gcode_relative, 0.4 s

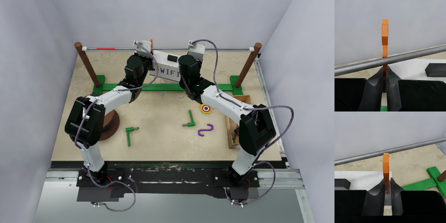R 466 -114 262, 95 -26 -16, -27 -96 -1, 6. L 518 82 252, 96 -28 3, -28 -96 -1, 6. Camera -171 11 957, 48 -1 -88, 0 -100 1

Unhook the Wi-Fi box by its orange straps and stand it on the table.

T1 G91 G1 X-5.0 Y-1.3 Z-35.3 A-0.2 B0.3 C0.5 S0.0
T2 G91 G1 X-7.4 Y-1.8 Z-35.9 A-0.3 B0.5 C0.4 S0.0
